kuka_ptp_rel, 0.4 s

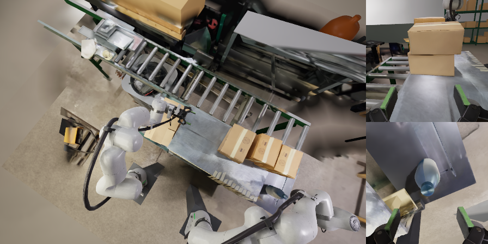R joints -10 44 -43 -88 32 117 -34, 502 -774 132, -3 2 -100, -41 -91 -1, 86. L joints 24 45 -14 -105 -81 96 149, 625 153 160, 15 -99 0, -99 -15 0, 86. Camera 363 89 1219, 18 11 -98, 52 -85 0

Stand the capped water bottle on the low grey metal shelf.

R: PTP_REL {A1 -0.04, A2 -0.11, A3 0.26, A4 -0.04, A5 -0.35, A6 0.13, A7 0.36}
R: GRIP(85.2)
L: GRIP(85.4)
